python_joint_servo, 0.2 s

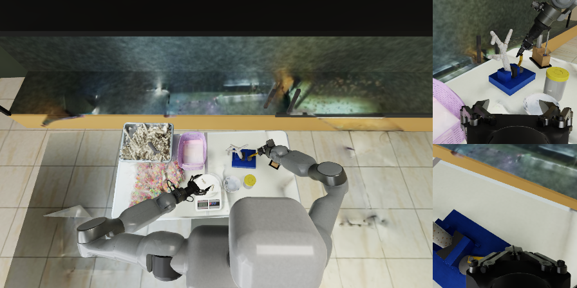R joints 8 54 -89 62 96 -14 2, 633 -202 70, 46 24 -86, 48 -88 0, 0. L joints 39 -21 46 -104 -45 -11 0, 380 134 187, 57 -68 -47, -76 -65 0, 88. Camera 30 57 1448, 42 2 -91, 1 -100 -1
right.servo_j([0.134, 0.940, -1.555, 1.076, 1.670, -0.252, 0.032])
right.gripper.move(0.000)
left.servo_j([0.679, -0.368, 0.800, -1.816, -0.777, -0.186, -0.009])
left.gripper.move(0.088)

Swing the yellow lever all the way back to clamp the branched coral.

right.servo_j([0.136, 0.839, -1.578, 1.226, 1.651, -0.222, 0.096])
left.gripper.move(0.089)
